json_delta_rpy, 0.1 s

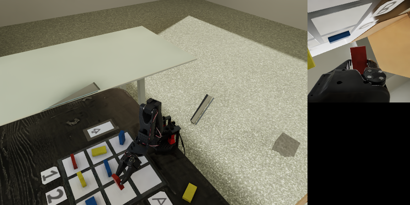R 211 117 79, 86 46 -24, -35 86 37, 28. Camera 278 481 703, -36 -68 -64, -88 47 0

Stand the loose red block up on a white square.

{"arm": {"position": {"x": 2.3, "y": -0.1, "z": -5.6}, "rotation": {"roll": -2.7, "pitch": -1.1, "yaw": 0.5}, "grip": 0.00}}
